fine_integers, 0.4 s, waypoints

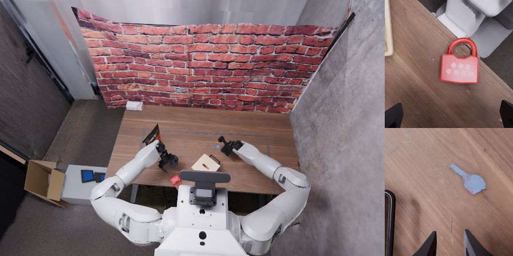R 629 -166 99, 30 39 -87, 78 -62 -1, 25. L 440 199 134, -35 -38 -86, -70 71 -2, 89. Camera -108 34 1555, 53 2 -85, 6 -100 1
62901,-16595,9905,-25541,-12302,-6703,2468,43982,19857,13377,9853,-24405,3066,8942

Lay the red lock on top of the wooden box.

62908,-16596,9912,-25541,-12303,-6706,2584,43738,20907,12127,8914,-24795,2363,8935
